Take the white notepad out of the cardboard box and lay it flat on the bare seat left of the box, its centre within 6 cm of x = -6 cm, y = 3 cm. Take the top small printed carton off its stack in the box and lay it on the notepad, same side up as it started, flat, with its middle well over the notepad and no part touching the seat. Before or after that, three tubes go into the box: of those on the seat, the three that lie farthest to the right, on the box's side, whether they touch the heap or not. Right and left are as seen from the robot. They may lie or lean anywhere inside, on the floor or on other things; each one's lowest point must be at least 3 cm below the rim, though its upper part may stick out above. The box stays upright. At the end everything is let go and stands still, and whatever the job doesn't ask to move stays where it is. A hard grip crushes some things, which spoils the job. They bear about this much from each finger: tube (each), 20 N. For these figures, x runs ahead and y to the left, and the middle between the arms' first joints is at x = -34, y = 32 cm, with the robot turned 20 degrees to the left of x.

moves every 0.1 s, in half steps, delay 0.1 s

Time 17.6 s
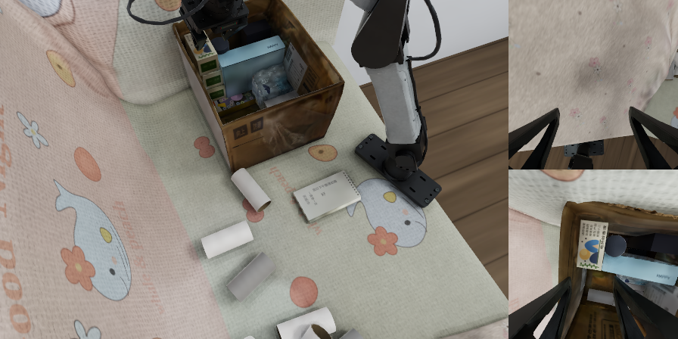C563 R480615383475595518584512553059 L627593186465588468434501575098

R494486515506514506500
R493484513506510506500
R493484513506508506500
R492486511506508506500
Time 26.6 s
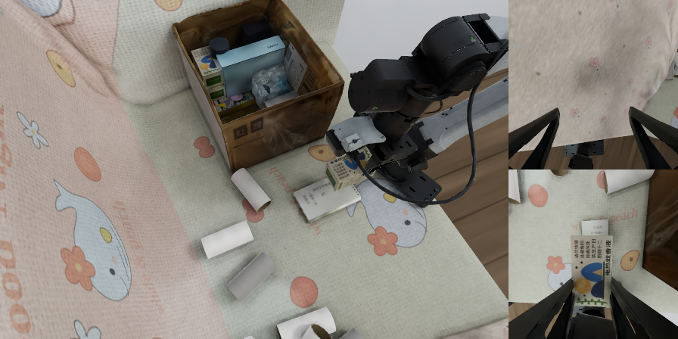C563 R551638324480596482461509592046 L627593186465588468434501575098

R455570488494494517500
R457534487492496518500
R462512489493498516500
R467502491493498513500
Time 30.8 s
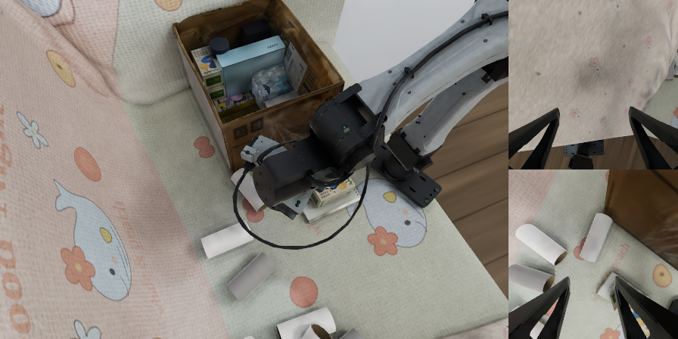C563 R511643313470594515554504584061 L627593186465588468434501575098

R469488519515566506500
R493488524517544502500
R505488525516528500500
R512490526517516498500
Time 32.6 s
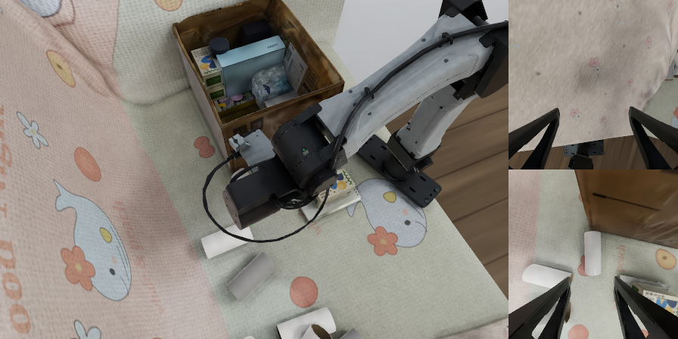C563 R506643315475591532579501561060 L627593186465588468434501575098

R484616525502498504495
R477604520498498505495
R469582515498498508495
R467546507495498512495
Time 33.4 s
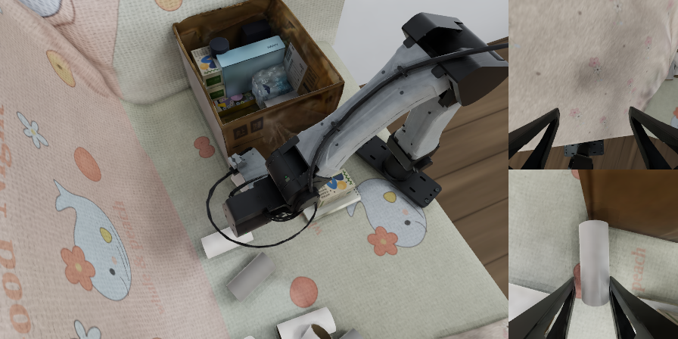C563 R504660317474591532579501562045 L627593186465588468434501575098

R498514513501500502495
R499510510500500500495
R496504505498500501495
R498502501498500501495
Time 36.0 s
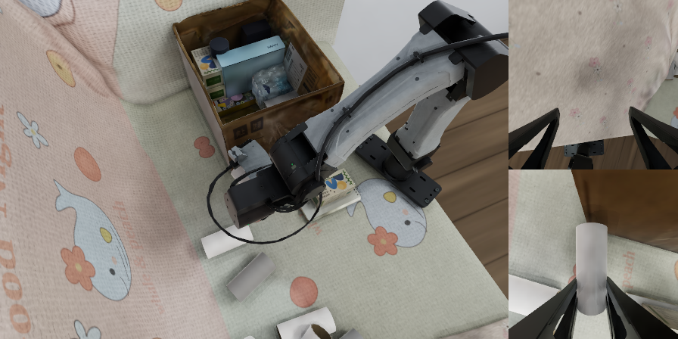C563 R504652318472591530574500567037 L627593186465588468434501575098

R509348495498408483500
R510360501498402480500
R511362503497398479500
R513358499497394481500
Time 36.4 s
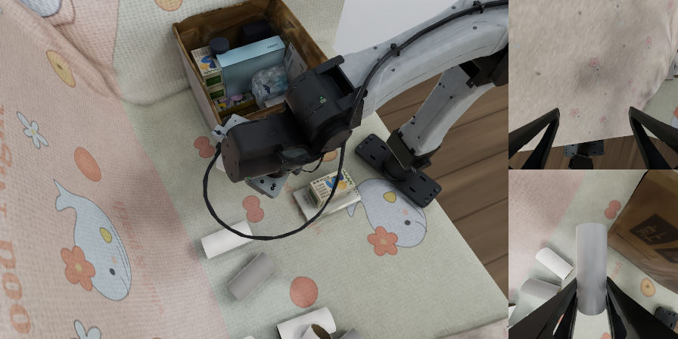C563 R501630318467593516542499591037 L627593186465588468434501575098

R515360519498390480500
R519370540503390480500
R521408584511402478500
R523448613517412477500
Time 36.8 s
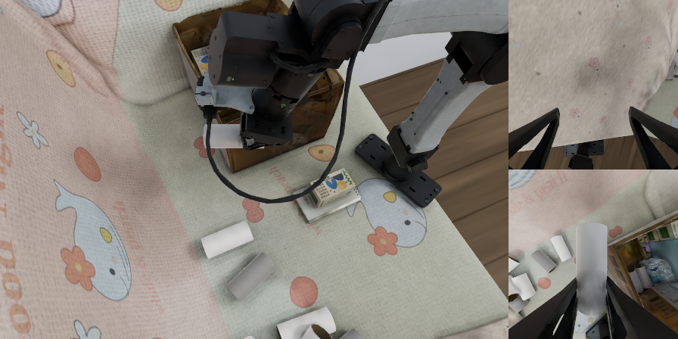C563 R498606328467595503493494600037 L627593186465588468434501575098

R524482631520426478500
R518490636519436485500
R508512626513442495500
R498532617510446501500
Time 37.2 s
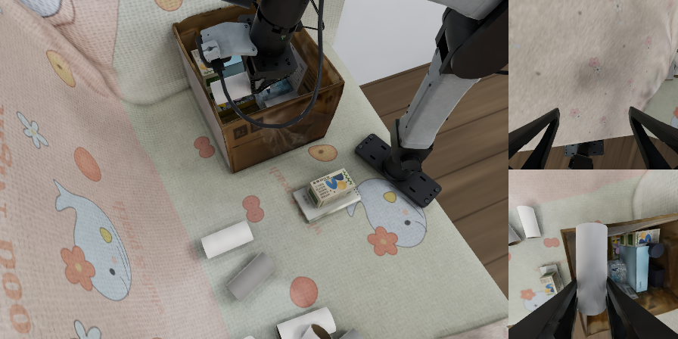C563 R501607351477597507470486594037 L627593186465588468434501575098

R490584569496456509500
R477620529486464519500
R466632496480472529500
R450612488479480541500
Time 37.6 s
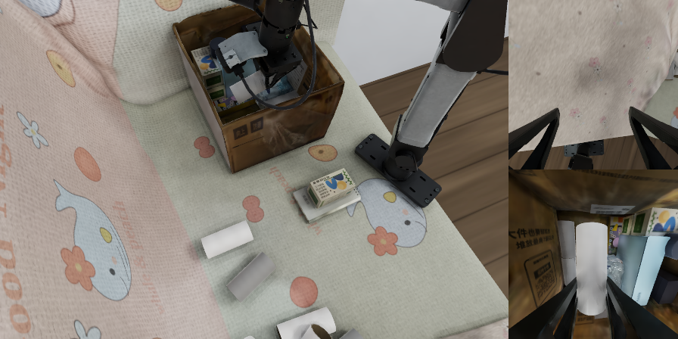C563 R507628365488599500456494589037 L627593186465588468434501575098

R439582493485486547500
R435566497491490546500
R436544499495492541500
R440532499498494533500
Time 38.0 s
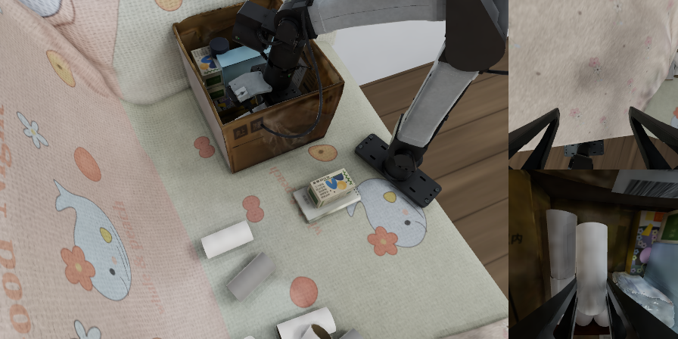C563 R507650363481598491452499587037 L627593186465588468434501575098

R449510498497494527500
R470506491495496516500
R482502485491496509500
R489500483489496506500
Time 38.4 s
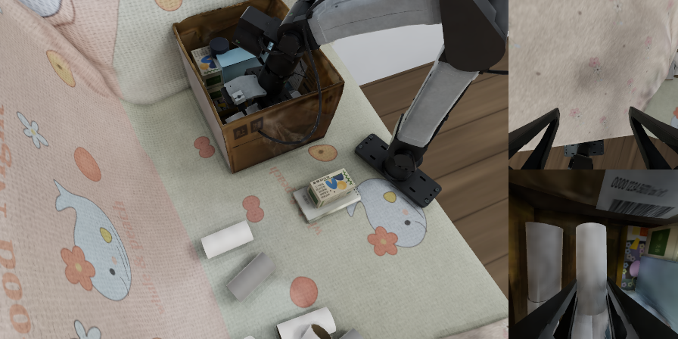C563 R501652365470595494451489587037 L627593186465588468434501575098

R492500482489496504500
R492500482489496501500
R494500485491498500500
R494498489494498501500
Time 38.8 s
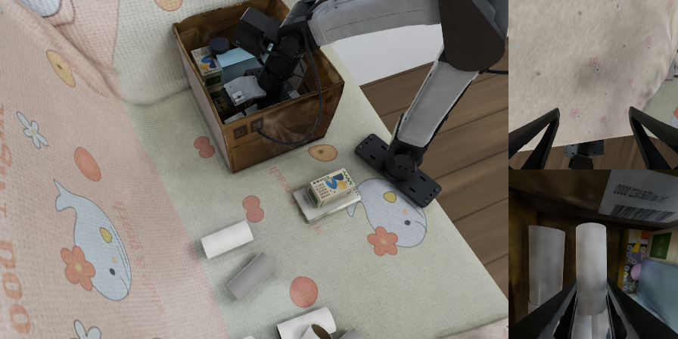C563 R501652364468595492450491586037 L627593186465588468434501575098

R496498493
R496496497
R497496499
R496494502
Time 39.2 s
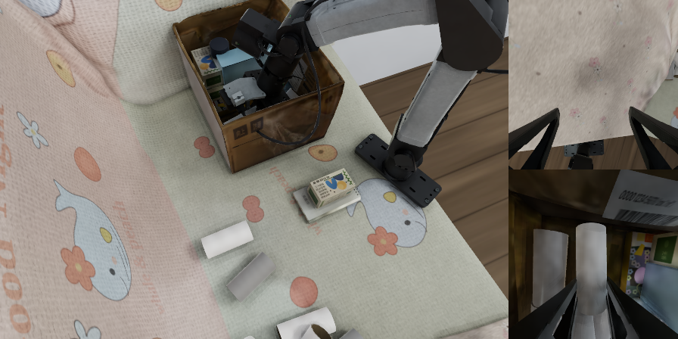C563 R500653363468594489450493586037 L627593186465588468434501575098

R497494504
R497494504
R497494504
R496494502
R496494502
R496494502
R497496504501500502514
R497496504501500502513
R499496503500500500507
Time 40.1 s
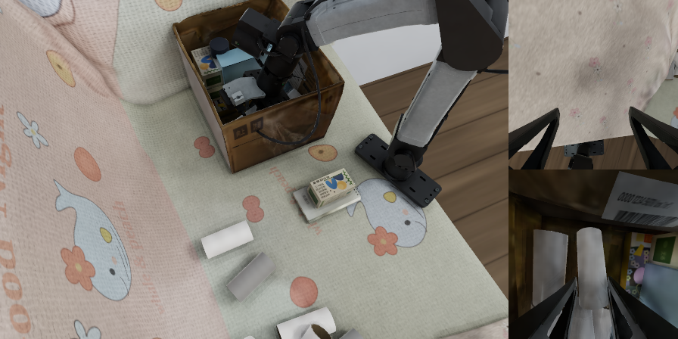C563 R500653363468594489450493586047 L627593186465588468434501575098

hold
hold
hold
R500474500
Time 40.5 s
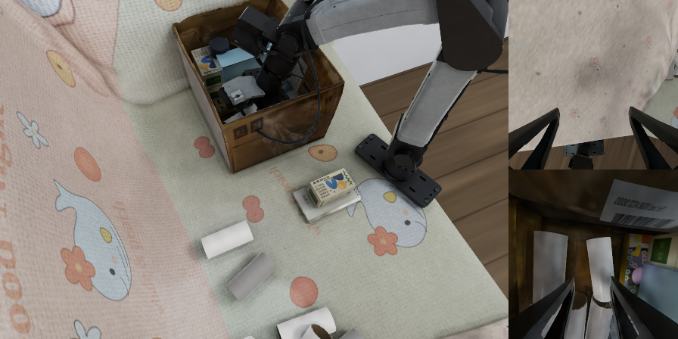C563 R500652363468594489450493586050 L627593186465588468434501575098

R500444500502500499500
R500396500508502498500
R506364499513502495500
R515340499519504489500
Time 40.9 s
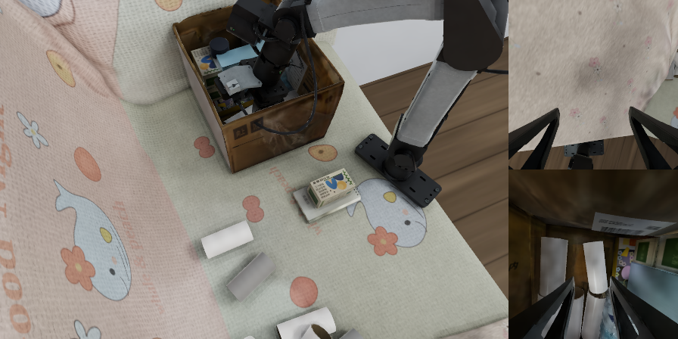C563 R498643365468594491450491586050 L627593186465588468434501575098

R524330494524506485500
R535344465522506481500
R543366442517506477500
R545430395506502474500
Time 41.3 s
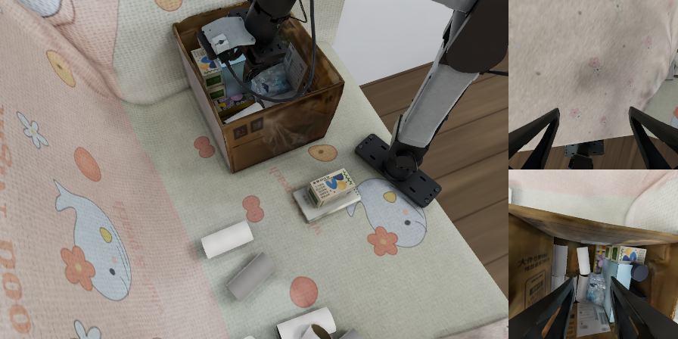C563 R494613362465594501449480584050 L627593186465588468434501575098

R540478369499500473500
R535514351493500474507
R526512351493502483507
R511504355492504490506
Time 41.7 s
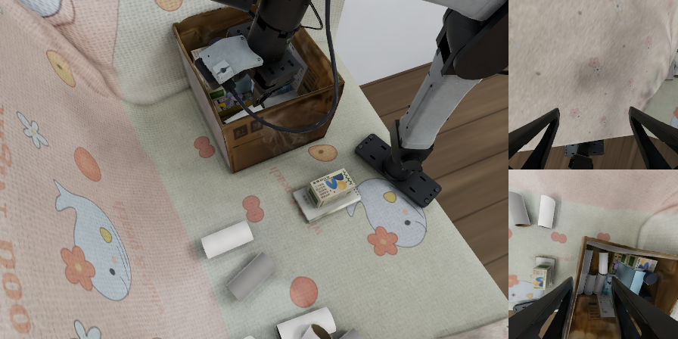C563 R498606338474597497440486579055 L627593186465588468434501575098

R502500355491504496500
R498512355491504496500
R499526357491504496500
R496558368493506495500
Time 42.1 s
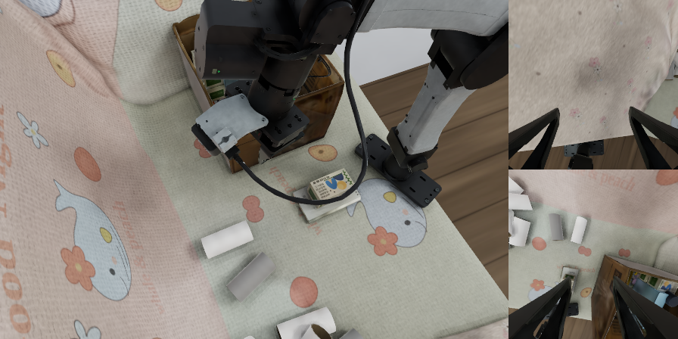C563 R500606311478597490434493575059 L627593186465588468434501575098

R489582376494506497500
R481612390495506498500
R476634394495506498500
R470636400494504501500
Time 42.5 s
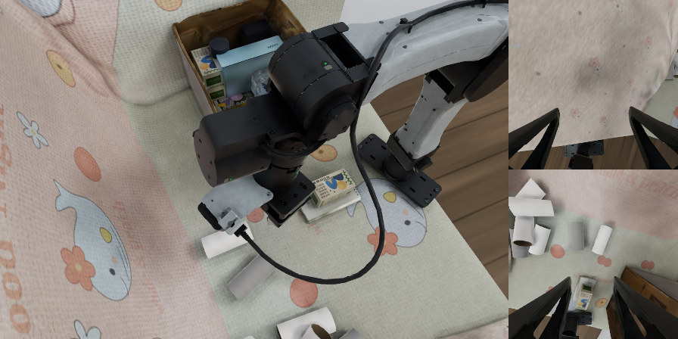C563 R502619292485598488431499573059 L627593186465588468434501575098

R468630401491504505500
R470600416490504508500
R474578432489504508500
R478544455490504508500
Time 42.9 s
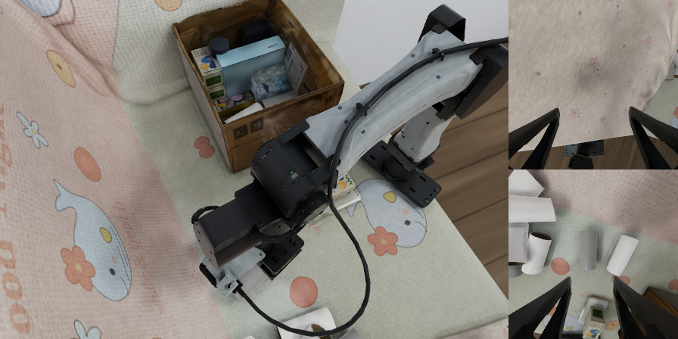C563 R501638279489599487430501572059 L627593186465588468434501575098

R483526473492504507500
R489518483496504505500
R493516488497504504500
R496516489
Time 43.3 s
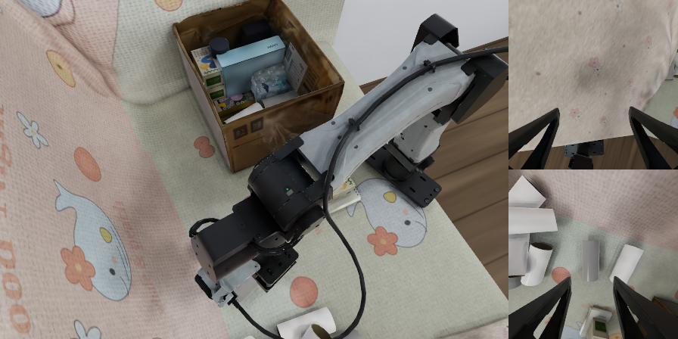C563 R499640276486598485431502572059 L627593186465588468434501575098

R497518490
R498518492
R500514496
R499506498
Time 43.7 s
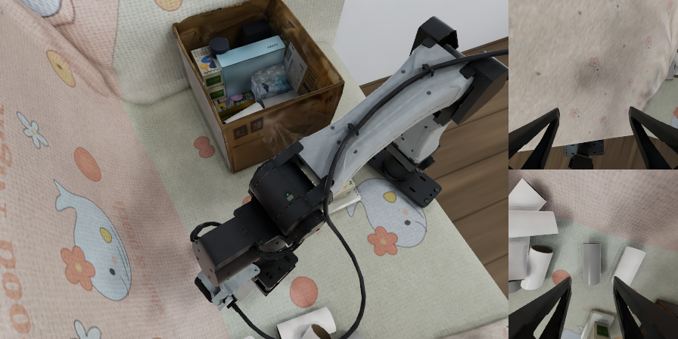C563 R499642275486598484432502573059 L627593186465588468434501575098

hold
hold
hold
hold
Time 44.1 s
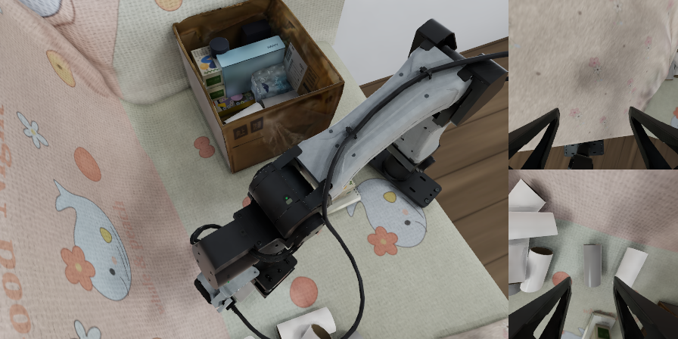C563 R499643275485598484432502573059 L627593186465588468434501575098

hold
R498528501
R497556499502502499500
R495588496
R488604491500504500500
R483592486499504503495
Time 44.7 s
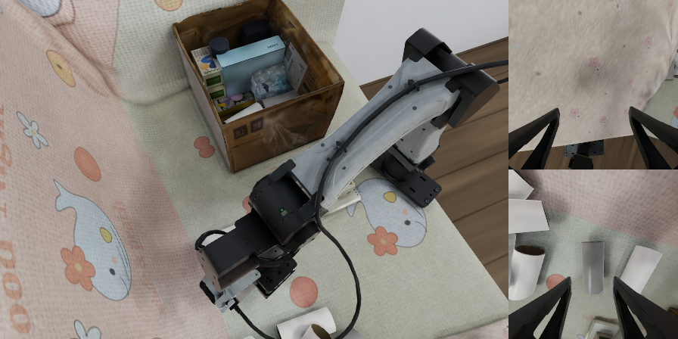C563 R500652275488598486432503574059 L627593186465588468434501575098

R478570485497504506495
R476532486496502509495
R480510488496502509495
R484500493497502506495
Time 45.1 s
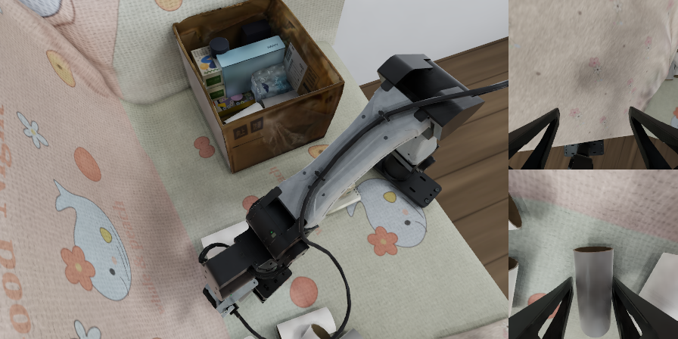C563 R499664274488598486433503574052 L627593186465588468434501575098

R490500499499500503495
R494502501501500502495
R496502502501500502495
R496502502501500502495
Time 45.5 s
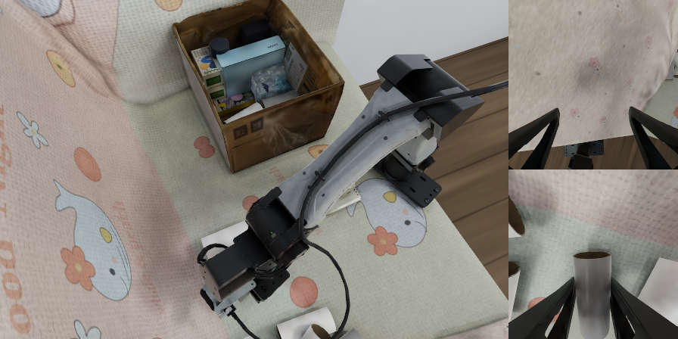C563 R498664273486598484433503575045 L627593186465588468434501575098

R496502502500500500495
R499502503500500500495
hold
hold
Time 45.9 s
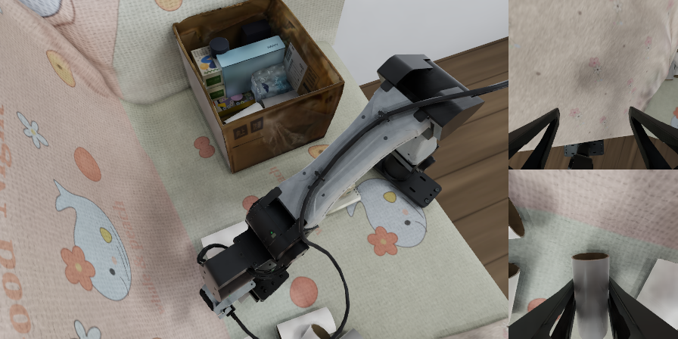C563 R498664273486598484433502575041 L627593186465588468434501575098

R499502503500500500509
hold
hold
hold
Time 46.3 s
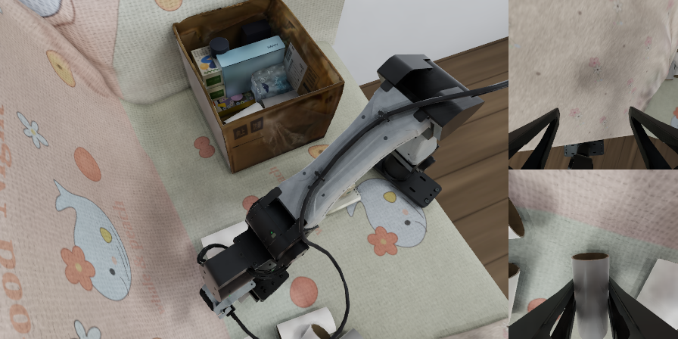C563 R498664273486598484433502575040 L627593186465588468434501575098

hold
R505474504
R508446507
R513406516
R513364525499502503500
R512318539498504508500
R507292555496508514500
R511290574498510513500
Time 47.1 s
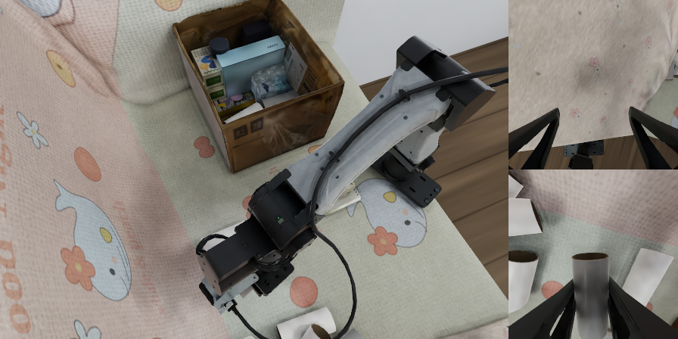C563 R499651275485598484434502575040 L627593186465588468434501575098

R521302584500512509500
R530318593505510504500
R539326600506508503500
R549350626510508501500
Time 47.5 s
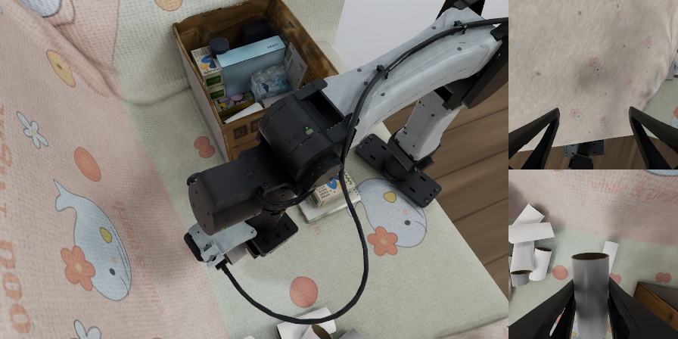C563 R496623285477596484440499580040 L627593186465588468434501575098

R558372648512506500500
R567408671515504499500
R570434674518500499500
R569454672518496499500
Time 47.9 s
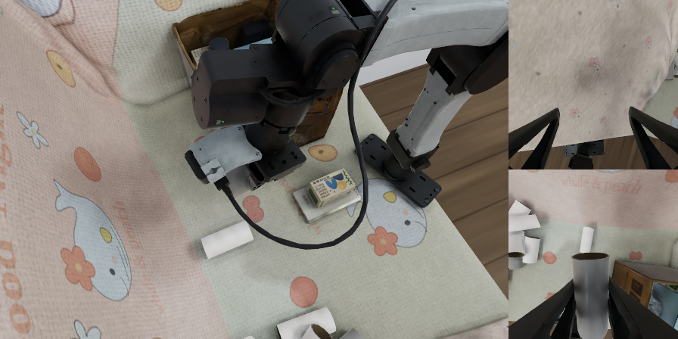C563 R499608308475596490446495584040 L627593186465588468434501575098

R571472666519494497500
R568482661520492496500
R565484656520490496500
R562496646513488495500
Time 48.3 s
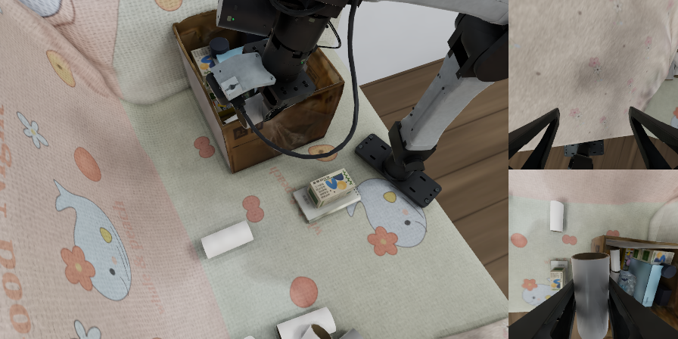C563 R504607337475597499451488586040 L627593186465588468434501575098

R561508640505486497500
R551556593481482494500
R535594543457476496500
R511616496440474503500
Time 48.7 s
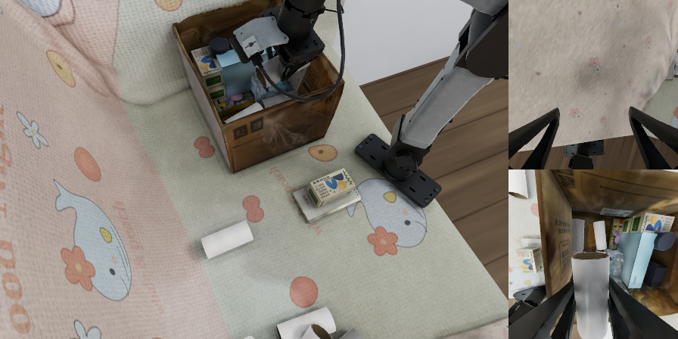C563 R515618363486599497452496587041 L627593186465588468434501575098

R490622478434476509500
R479612475447482511500
R476594477463486516500
R475562479478490519500
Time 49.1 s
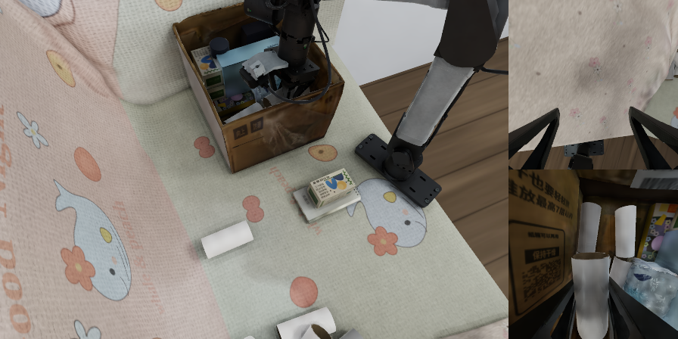C563 R516640362491595471447520582041 L627593186465588468434501575098

R477544487487494518500
R480518493491498516500
R485500494493498513500
R487486493492498511500
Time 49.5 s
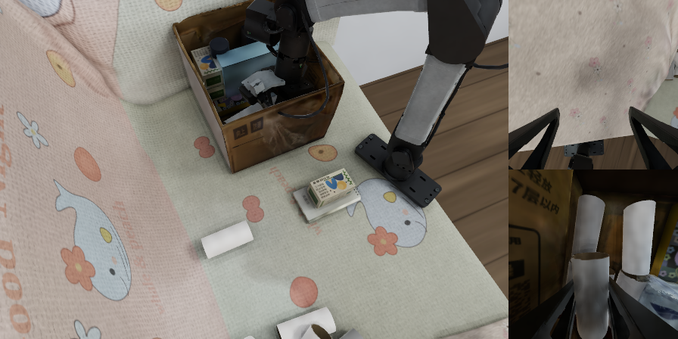C563 R514650361488594467443521580041 L627593186465588468434501575098

R492484490492500507500
R494484489492500507500
R496484489491500505500
R497484490491500505500
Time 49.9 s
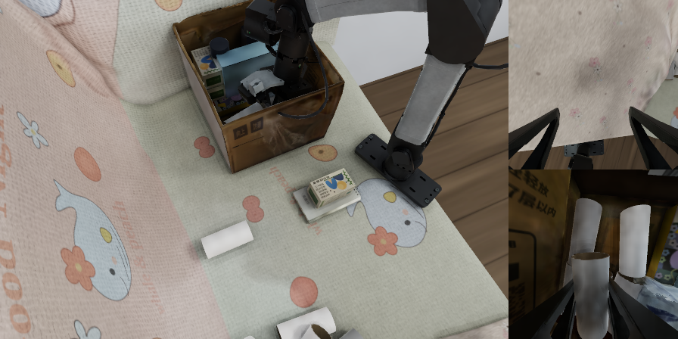C563 R514649361486593467443520579041 L627593186465588468434501575098

R500486491495500503500
R502488495
R503490496
R504490498
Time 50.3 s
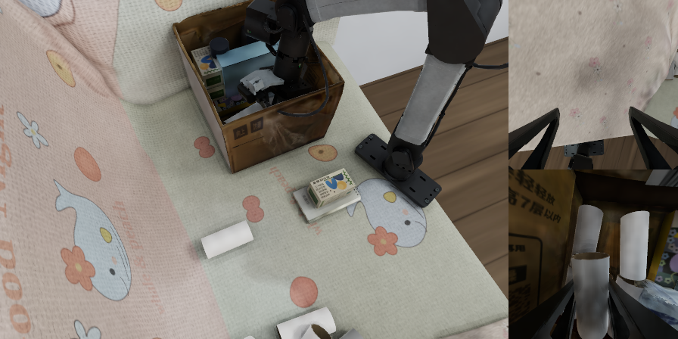C563 R513649360485592464442521579041 L627593186465588468434501575098

R504490498
R502492499
R500492500
R500494500
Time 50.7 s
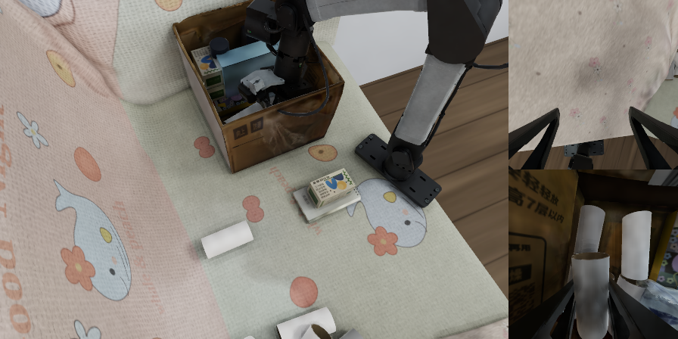C563 R513648360485592463443522579041 L627593186465588468434501575098

R500496500
R500496500
R498496501
hold
